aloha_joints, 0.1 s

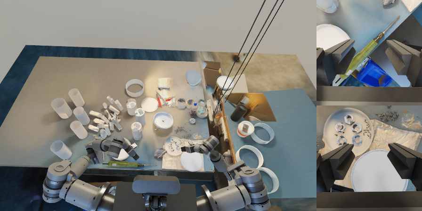R joints 123 -79 -104 -118 21 118 29, 385 -234 146, 39 10 -91, 27 -96 1, 53. L joints 38 90 -40 -122 -51 126 -58, 296 157 214, 11 -13 -98, -72 -70 1, 49. Camera -129 6 1463, 56 -1 -83, 3 -100 2
[0.666, 1.565, -0.699, -2.125, -0.890, 2.197, -1.017, 0.67, 2.140, -1.378, -1.815, -2.066, 0.359, 2.065, 0.508, 0.71]

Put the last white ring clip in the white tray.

[0.666, 1.565, -0.699, -2.125, -0.890, 2.197, -1.017, 0.69, 2.199, -1.390, -1.743, -2.092, 0.402, 2.242, 0.519, 0.81]
